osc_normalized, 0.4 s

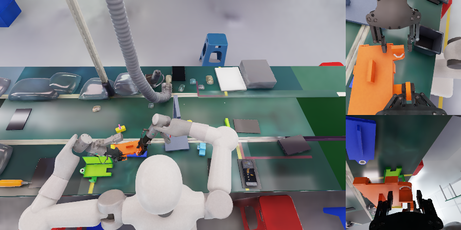R 333 149 214, -31 53 -79, -95 -25 20, 47. L 291 236 217, 0 -65 -76, -94 -25 21, 8. Camera -97 -16 1244, 55 -3 -84, -4 -100 2

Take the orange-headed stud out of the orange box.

[0.002, -0.002, 0.006, -0.004, -0.005, -0.005, 1.00, 0.001, 0.002, -0.001, 0.002, 0.002, -0.001, 1.00]
